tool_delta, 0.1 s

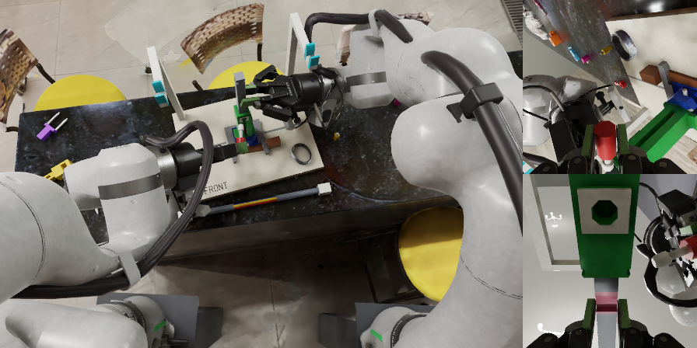R -42 688 409, -92 -28 -27, 28 0 -96, 19. L -60 740 311, 78 48 41, -59 78 21, 18. Camera 917, -1 95 32, 100 1 0

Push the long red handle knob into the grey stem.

R500500500500500500481 L506498509496496482482
